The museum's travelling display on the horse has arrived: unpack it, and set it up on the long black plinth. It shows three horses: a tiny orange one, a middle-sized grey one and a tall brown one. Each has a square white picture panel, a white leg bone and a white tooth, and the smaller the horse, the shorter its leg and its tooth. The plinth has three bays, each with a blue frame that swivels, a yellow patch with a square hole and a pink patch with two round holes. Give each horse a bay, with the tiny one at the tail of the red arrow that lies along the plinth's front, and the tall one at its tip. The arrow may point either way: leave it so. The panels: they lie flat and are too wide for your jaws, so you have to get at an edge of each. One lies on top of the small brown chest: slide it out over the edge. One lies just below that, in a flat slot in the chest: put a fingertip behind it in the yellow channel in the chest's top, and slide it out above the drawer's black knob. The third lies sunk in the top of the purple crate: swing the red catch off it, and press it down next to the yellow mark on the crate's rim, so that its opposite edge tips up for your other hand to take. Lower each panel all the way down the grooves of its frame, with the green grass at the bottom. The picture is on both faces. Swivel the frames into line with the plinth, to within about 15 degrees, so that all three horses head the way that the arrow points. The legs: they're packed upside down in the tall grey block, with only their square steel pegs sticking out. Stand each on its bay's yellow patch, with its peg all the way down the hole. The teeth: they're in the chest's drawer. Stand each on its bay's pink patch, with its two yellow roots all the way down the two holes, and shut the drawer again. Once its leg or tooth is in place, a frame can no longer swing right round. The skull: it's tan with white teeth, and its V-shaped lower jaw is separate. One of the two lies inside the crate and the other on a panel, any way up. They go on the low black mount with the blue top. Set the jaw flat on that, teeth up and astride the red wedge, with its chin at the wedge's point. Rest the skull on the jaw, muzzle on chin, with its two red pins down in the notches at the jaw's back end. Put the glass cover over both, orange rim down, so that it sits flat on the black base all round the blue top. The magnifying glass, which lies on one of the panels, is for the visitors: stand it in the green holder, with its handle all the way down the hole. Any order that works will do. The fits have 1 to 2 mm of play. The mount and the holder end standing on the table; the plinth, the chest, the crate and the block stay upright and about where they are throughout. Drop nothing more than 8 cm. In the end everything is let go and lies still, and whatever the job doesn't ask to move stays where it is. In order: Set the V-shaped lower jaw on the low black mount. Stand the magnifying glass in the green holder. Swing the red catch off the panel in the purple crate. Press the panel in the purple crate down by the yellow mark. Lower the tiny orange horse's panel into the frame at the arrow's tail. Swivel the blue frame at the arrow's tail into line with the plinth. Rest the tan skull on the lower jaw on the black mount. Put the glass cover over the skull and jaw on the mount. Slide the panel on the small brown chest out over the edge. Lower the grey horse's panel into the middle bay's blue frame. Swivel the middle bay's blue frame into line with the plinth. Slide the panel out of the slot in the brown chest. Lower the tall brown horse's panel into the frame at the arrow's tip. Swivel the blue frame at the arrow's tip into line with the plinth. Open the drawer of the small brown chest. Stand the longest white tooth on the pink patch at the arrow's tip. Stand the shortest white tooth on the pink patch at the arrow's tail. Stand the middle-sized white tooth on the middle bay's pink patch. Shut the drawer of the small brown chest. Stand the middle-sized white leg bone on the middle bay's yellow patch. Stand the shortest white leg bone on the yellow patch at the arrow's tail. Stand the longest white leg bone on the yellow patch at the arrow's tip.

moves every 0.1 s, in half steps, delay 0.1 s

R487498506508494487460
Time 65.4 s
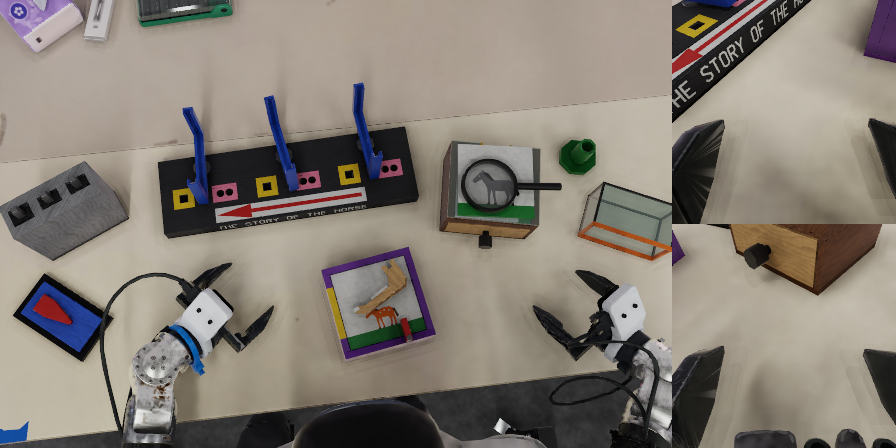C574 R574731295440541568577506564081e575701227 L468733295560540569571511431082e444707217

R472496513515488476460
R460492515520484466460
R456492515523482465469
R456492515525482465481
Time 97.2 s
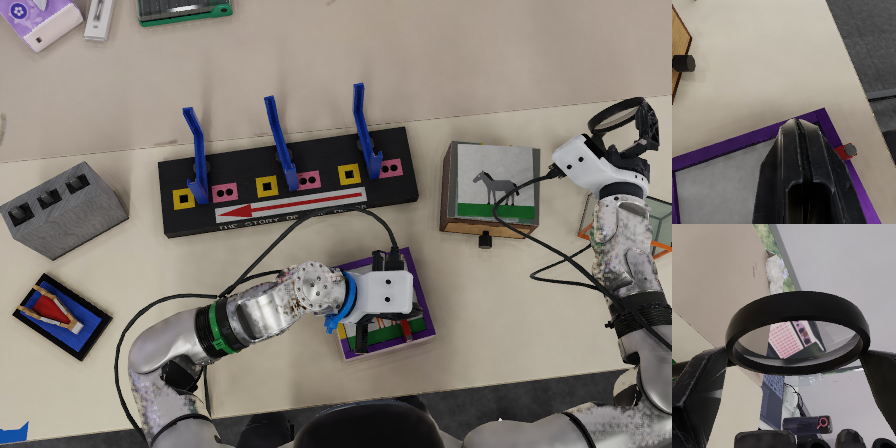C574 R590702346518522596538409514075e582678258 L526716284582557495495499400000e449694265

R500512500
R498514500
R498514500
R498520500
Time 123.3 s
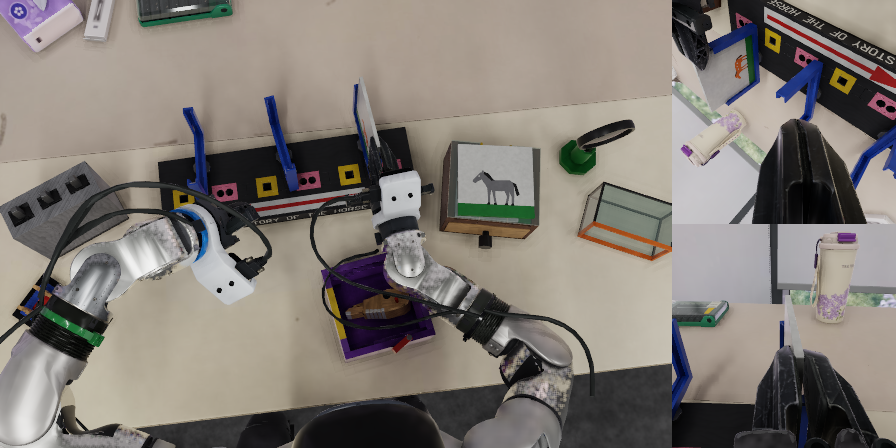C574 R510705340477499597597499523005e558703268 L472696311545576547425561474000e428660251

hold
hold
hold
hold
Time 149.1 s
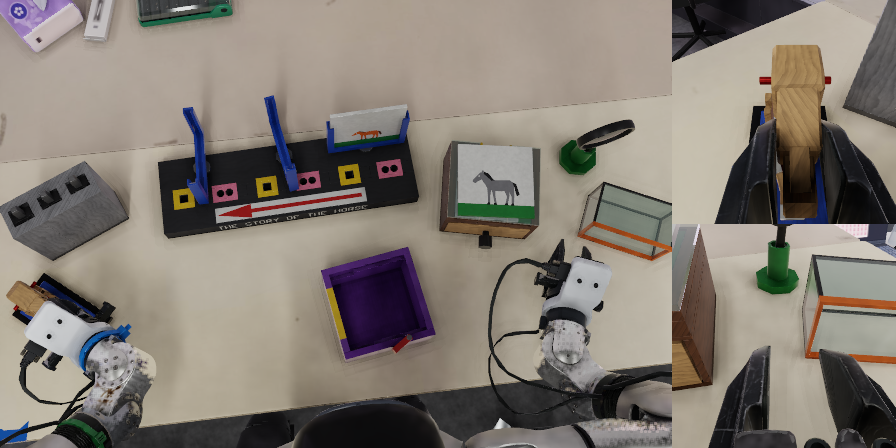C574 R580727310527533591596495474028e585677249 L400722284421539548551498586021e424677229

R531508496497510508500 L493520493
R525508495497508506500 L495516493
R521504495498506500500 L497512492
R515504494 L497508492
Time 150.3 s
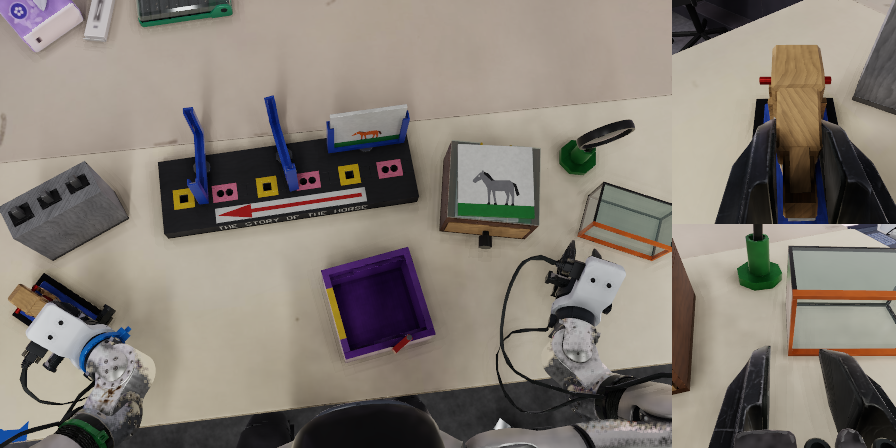C574 R584728310530535589595498469028e585677249 L399725283421540547552500586021e424678229

hold
L500502500
L500506500
L500508502
L502512500502500500490
L504510502
L502508502
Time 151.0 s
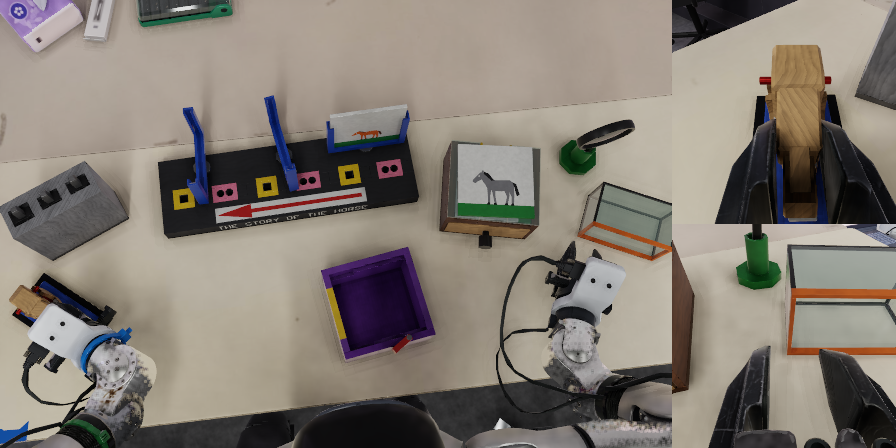C574 R584728310530535589595498469028e585677249 L399727283421539547552501586021e424679229

L502508502
L502508502
L502508502
L502508502
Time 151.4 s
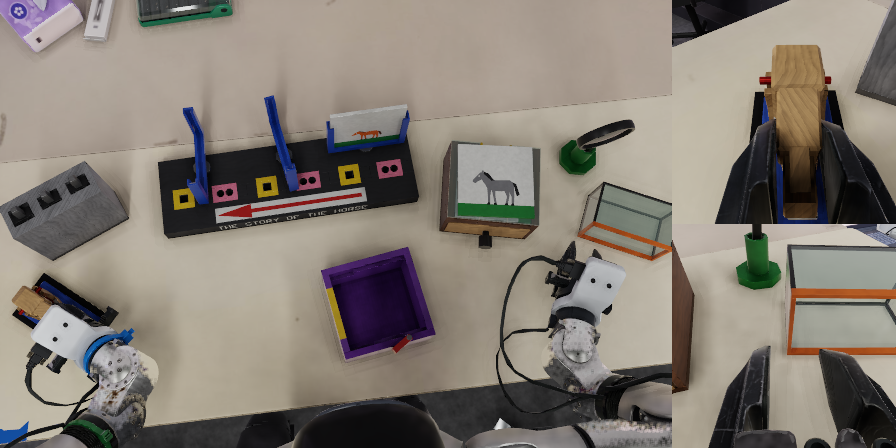C574 R584728310530535589595498469028e585677249 L399728283421539548552501585021e424681229

L502510502
L502512502
L502508502
L502504500
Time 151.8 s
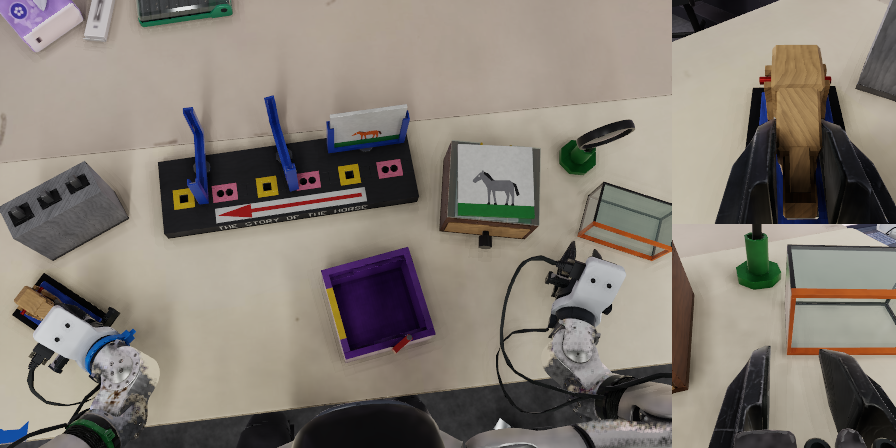C574 R584728310530535589595498469028e585677249 L399730283421538548552500585021e425682229

L502504500
L502504500
L502504500
L502504500
L502504500
L502504500
L502504498
L502504498
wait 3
L500502498498500500514
L500502498498500500514
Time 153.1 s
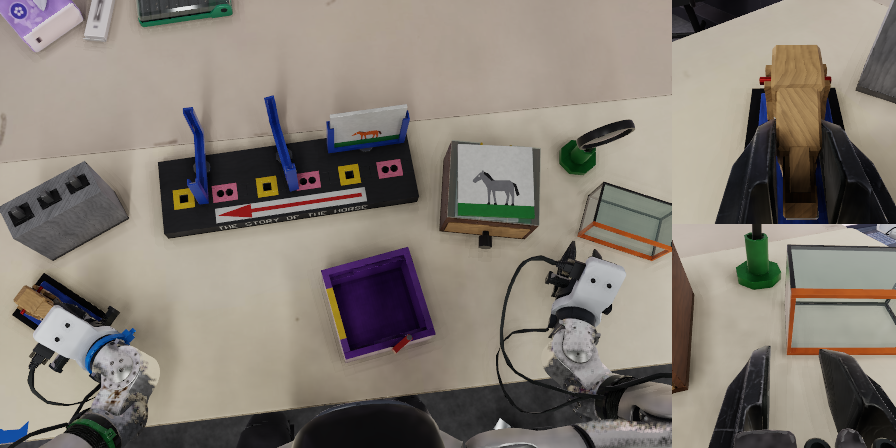C574 R584728310530535589595498469028e585677249 L399730283421538548552500586022e425683229

L500502500500500500512
L496494501
L496492501
L498492502
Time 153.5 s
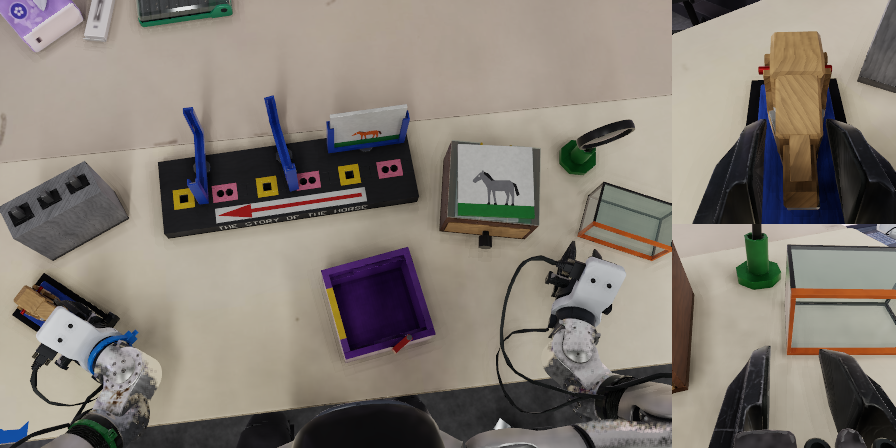C574 R584728310530535589595498469028e585677249 L400731283421539548552501585034e425683229

L498494504
R506504517 L506476499
R510508530 L513462496
R511512538 L517456494
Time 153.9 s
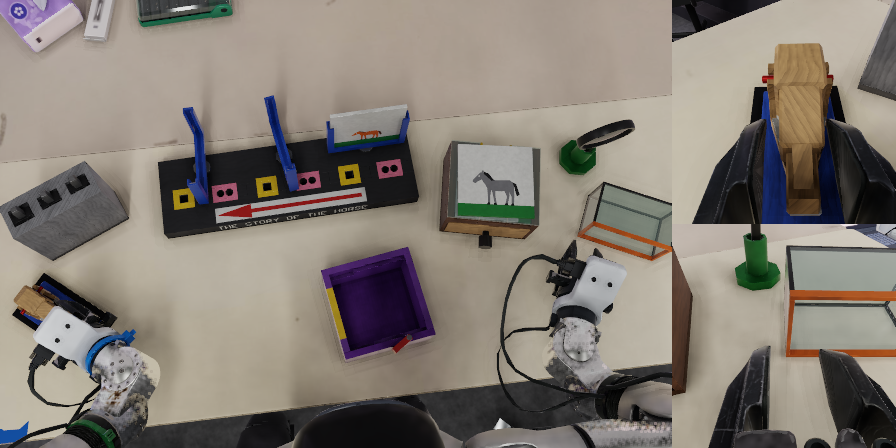C574 R585729311530535589595497469028e585677249 L400728282421538547552501586034e425682229

R508510533500502502500 L519464496
R505506523 L513476496
R505504521 L508488499
R503504521 L504496500
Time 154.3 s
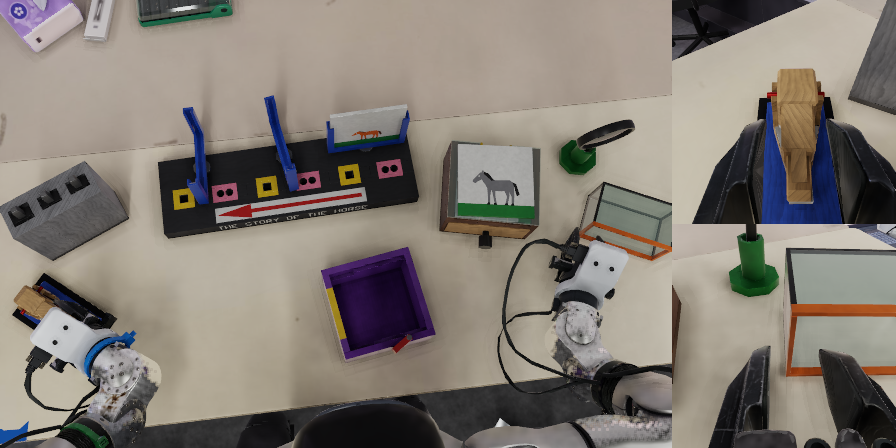C574 R587730316531535588595497468028e584679251 L402723281421539548552500586034e424677229

R503504521
R503504521
R501504520
R501504520
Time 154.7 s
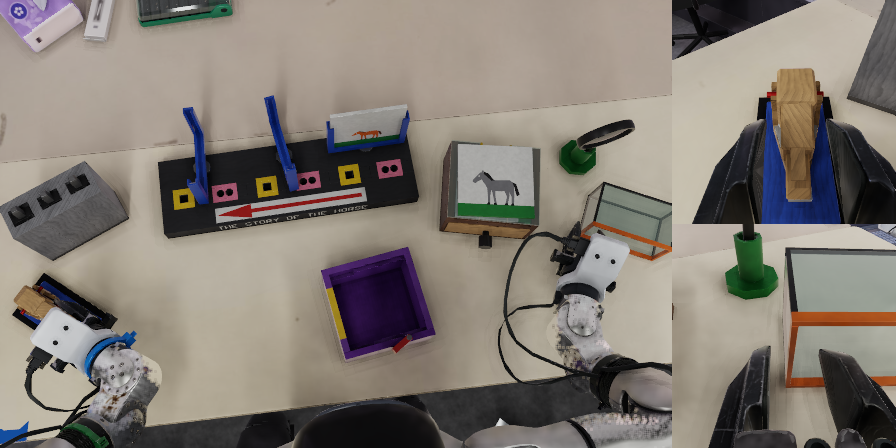C574 R588732318531535588595497468028e583681252 L402723281421539548552500586034e424676228

R502500516
R501498512
R499498508
R497498508504500500472
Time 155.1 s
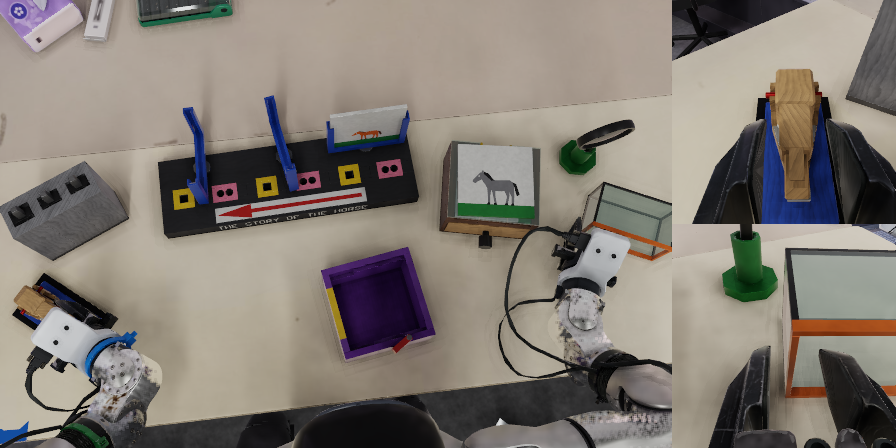C574 R589732320531535588595497468028e583682252 L402723282421538548552500585034e424676228

R495496505504500500472
R495496505502500502486
R498494504
R500494504
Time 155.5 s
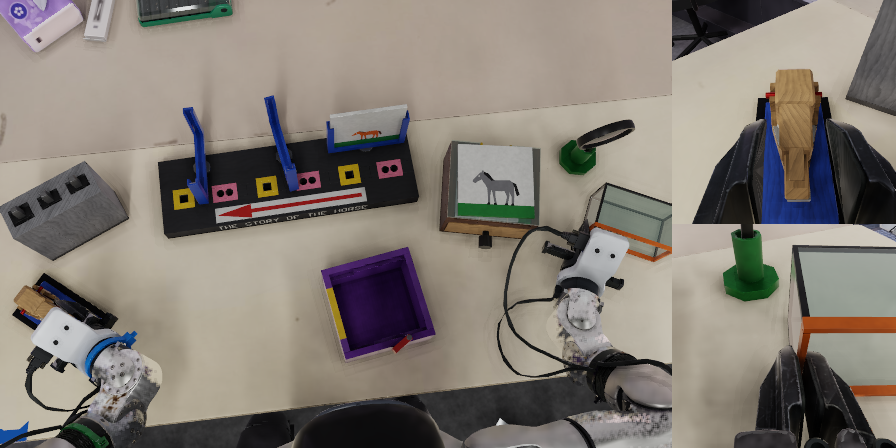C574 R588733320531535588595498468003e583682253 L402722282421538548552500585034e424676228

R500494504
R500496504
R500496502
R502496502
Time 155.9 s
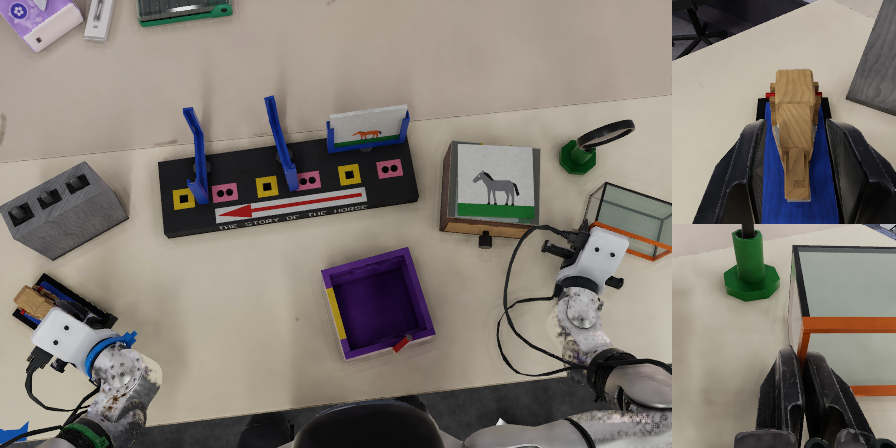C574 R588733320531536588595498468003e583682253 L402722282421538548552500585034e424676228

R502496502
hold
R500470500 L502498498
R500442500 L504498497
R487432494510492497497 L531490510507508493500
R469442488517482496497 L557482525516516488500
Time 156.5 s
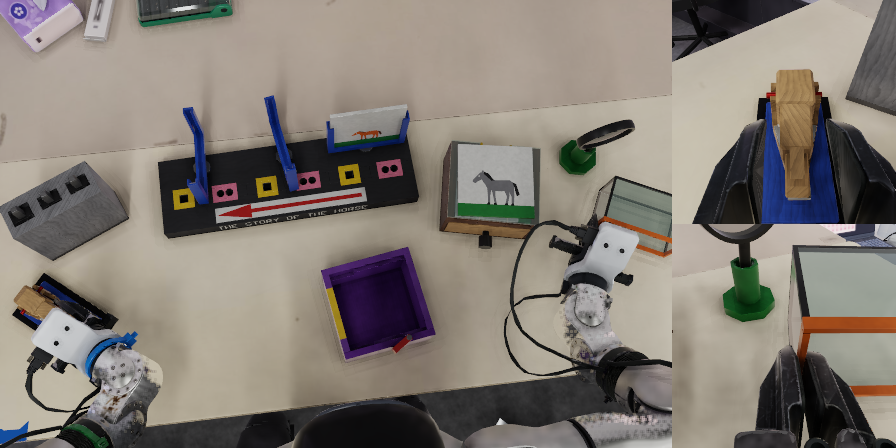C574 R589726321531534589595497468003e584677252 L403722282421538548552500585034e424676228

R464456485519478494497 L563480530518518486500
R456452484521476495497 L569482531518522484540
R446458481521472497497 L577486530519526480540
R451470486516474498497 L564490524516522482534
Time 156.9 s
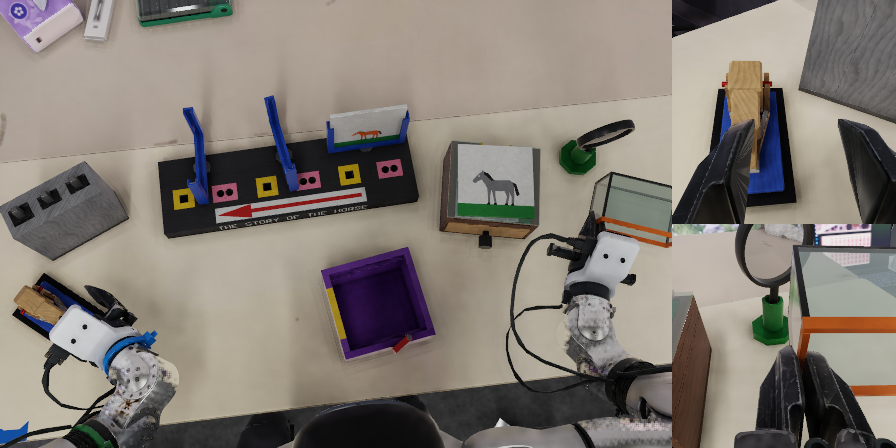C574 R584717318521523595598497479003e585673250 L413719286430539560561488579057e424676228

R445472487516472500497 L566490524517524480515
R437472484516468502497 L573488525519526478505
R447480485512474501497 L560492520514520482500
R443482487512472501497 L562490518516522482500
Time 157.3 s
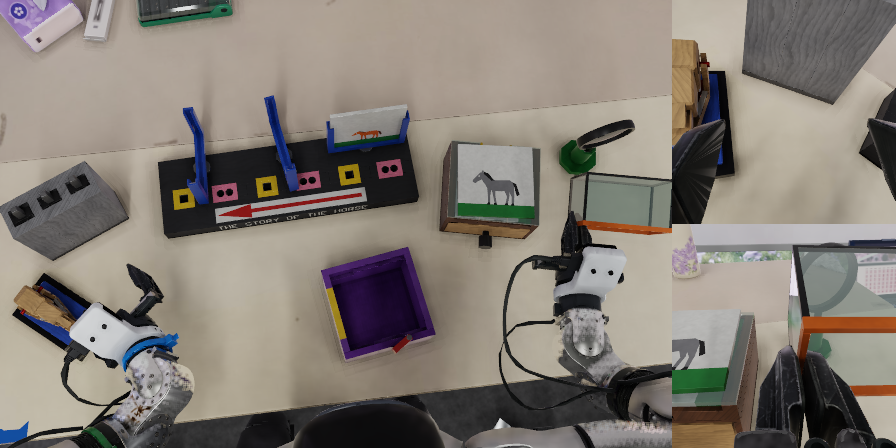C574 R575711316506512599600499495003e585672249 L424717290444539573569473568080e424677228

R433482488512466501497 L570486519517526478500
R445488489508472501497 L559490515514522482500
R437494488508470503497 L563488514514524482500
R427496487508466503497 L572486517517526478500
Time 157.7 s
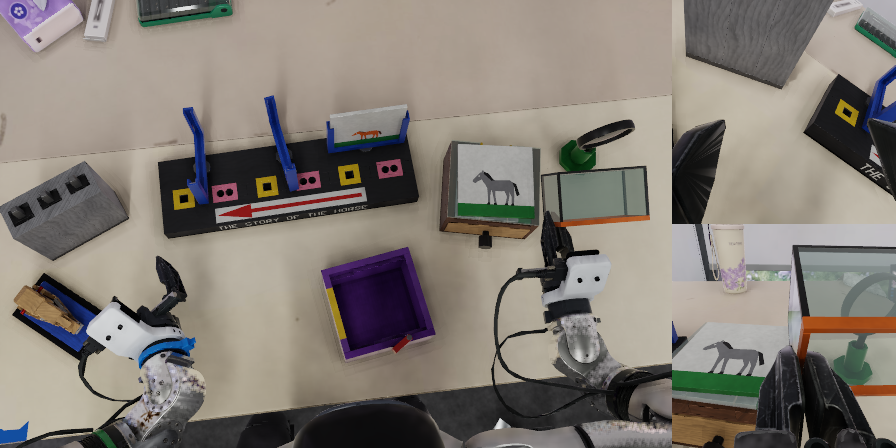C574 R566707315489505599599499511003e585672249 L433714293457537583573460556080e424679228

R439496490506472503497 L559488511512522481500
R439494490506470501497 L561486512512522481500
R429496489508466501497 L569480515515528480500
R437498488506470501497 L559486511512522481500
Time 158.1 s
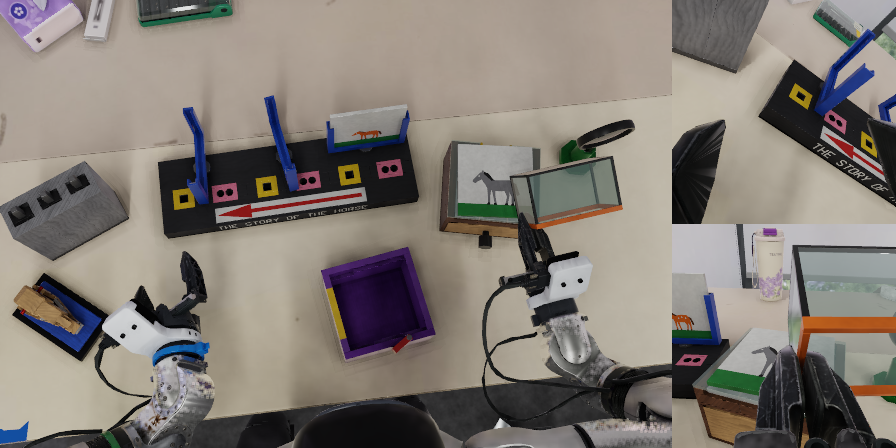C574 R555706314472500596596499528003e585674249 L443712296472533590575449542080e425681228

R435500488504470499497 L563484510513524479500e507520495
R429496487506466499497 L571482509515528478500
R437496488506472501497e498520498 L557484509512522481500
R435496486504470500497e498520498 L559480509512524481500
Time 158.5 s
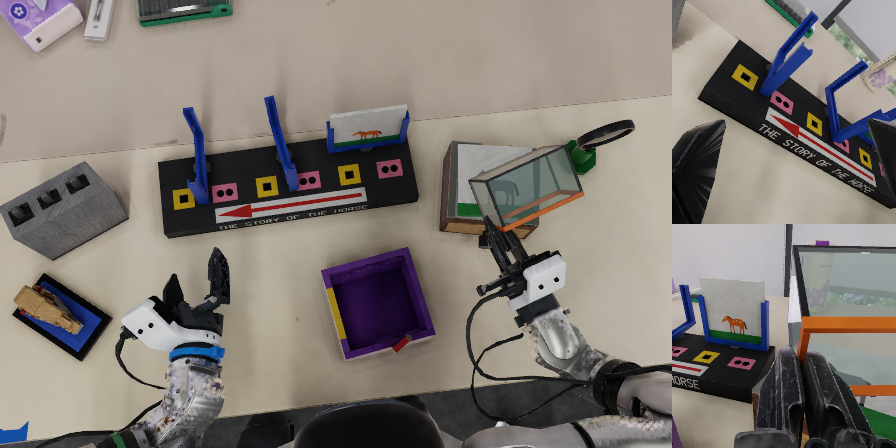C574 R544705312455497589589496545003e585676251 L454709298489527596574438526080e426685228

R429494485506466499497 L571478509513528477500
R435488490508470501497 L560484505510522481500
R435492486506470501497 L562484504509524479500
R430492483506466499497 L572478503513528475500
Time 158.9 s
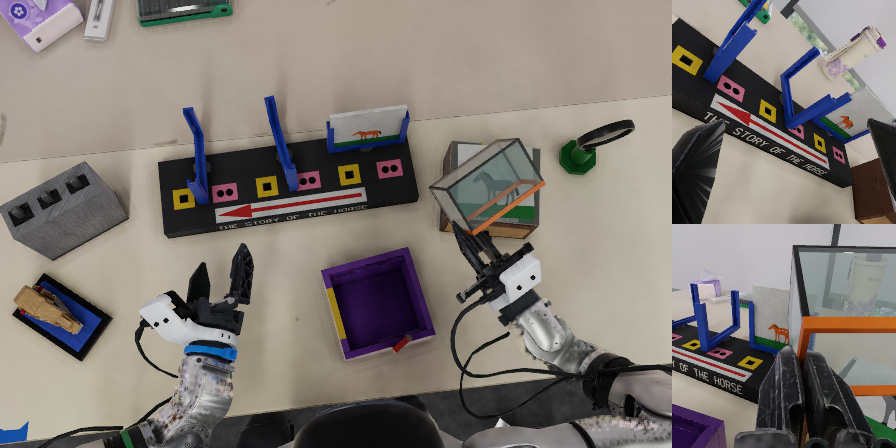C574 R534704311440494580580493559003e584679251 L463705299504520598570429512080e427687229

R439492484504470500497 L560482501509522479500
R438492480504470500497 L563482500509524479500
R430492479504466499497 L570476501511530477500
R438492480504472500497 L559480499508524481500
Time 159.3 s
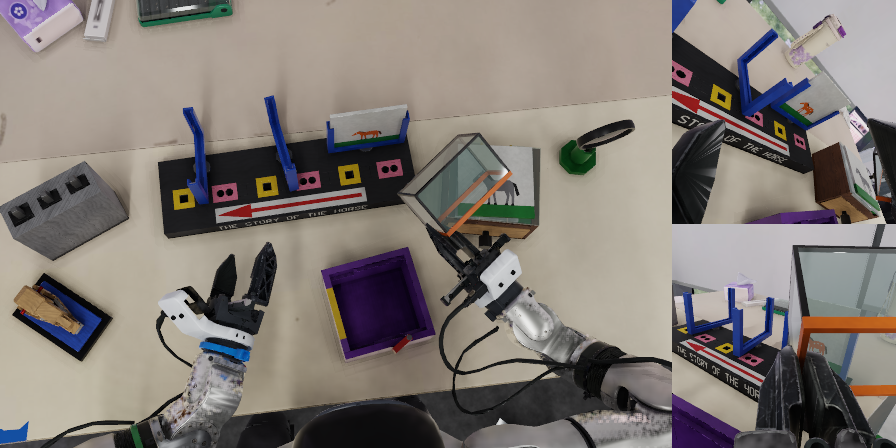C574 R524702309427492568568489572003e583680254 L473701300519511598562422497080e428690231

R436494478504470500497 L561480497508524481500
R429492475504466499497 L569474496511528477500
R438490478504470500497 L559478497509524479500
R446492479502472498497 L553482495506524483500
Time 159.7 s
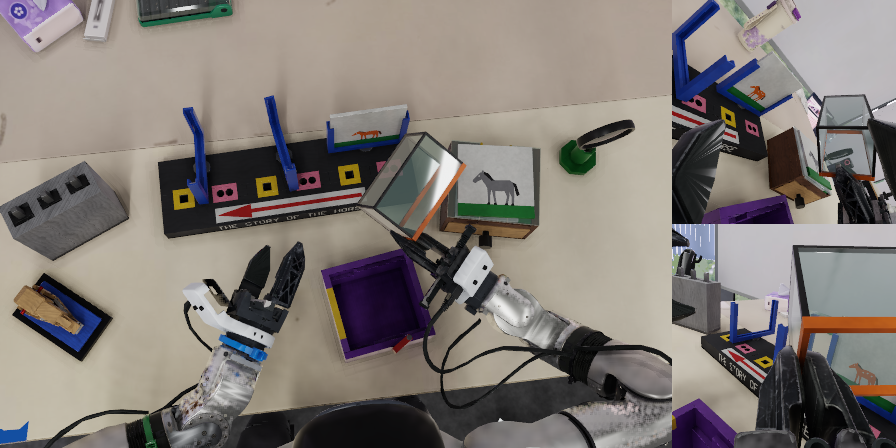C574 R513700306416491553554485583003e581683257 L483697301533501594551416483080e430694234

R444492477502472500497 L551480494506524483500
R440486476504470500497 L555478493506524481500
R460492481500480500497 L539488495502516486500
R468494482500484500497 L523494495501510492500
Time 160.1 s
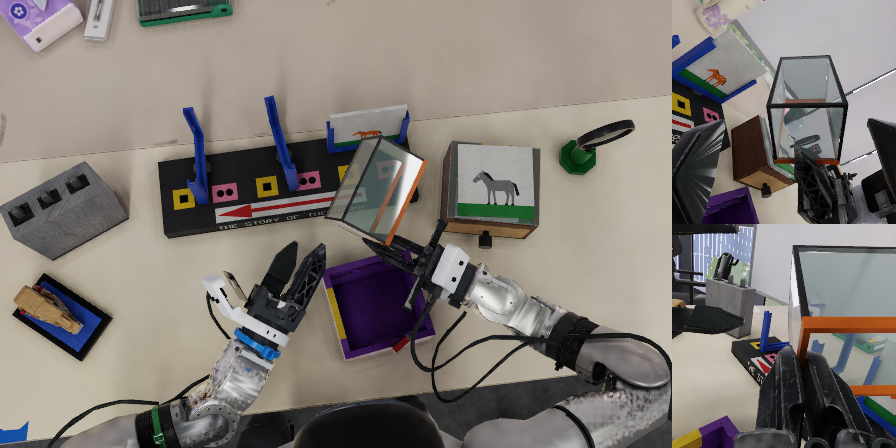C574 R505699303408491539540481590003e579684261 L490693300544493590541413473080e431696236

R468494482500486502497e491514505 L512498498500506496500
R466490480502484502497e491516505 L508498497
R472486482502486502497 L508500497
R476484485504488502497 L508498497
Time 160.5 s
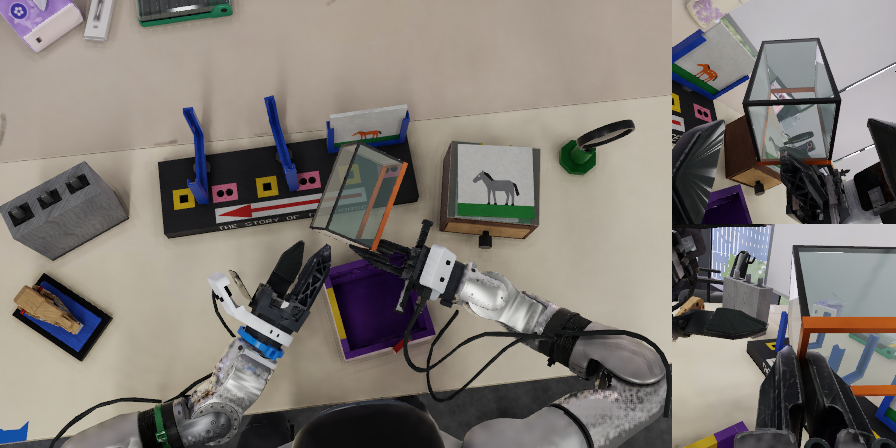C574 R501699301406493532533481592003e578685262 L492693300546492589539413472080e432696237

R476486485503488504497 L508498497
R474486485503488504497 L506498497
R476486485501488504497 L504498499
R481488490501492504497 L504498499
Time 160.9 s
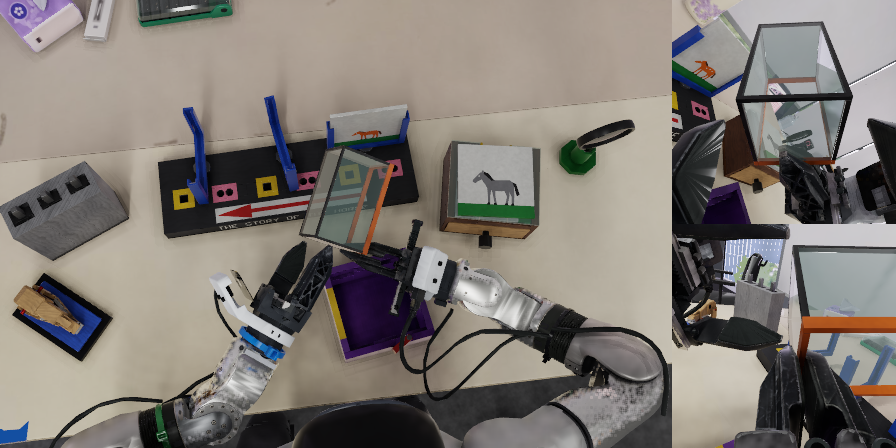C574 R499698299404493527528479594003e577686263 L492693300546492588539412472080e432696237

R487490490500494504497
R489492491500494504497
R491492493500496504497
R491490493500496504497
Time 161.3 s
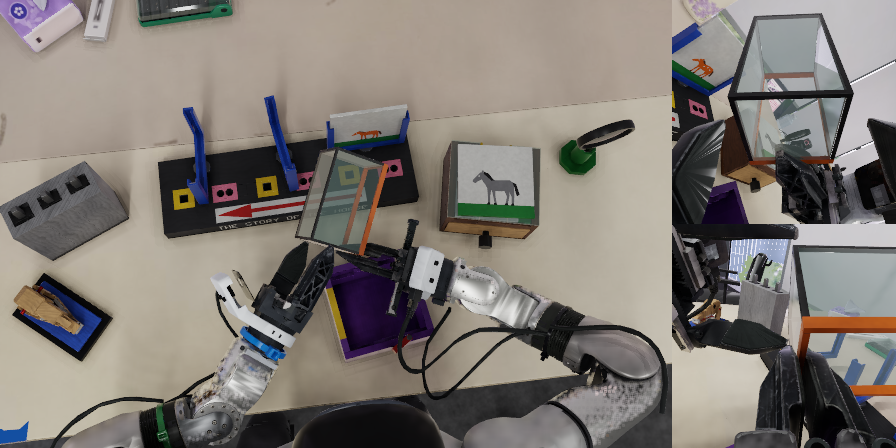C574 R498698299403494525526478594003e576686263 L493693300547492588538412472080e432696237

R491490493
R493492495
R496494498
hold
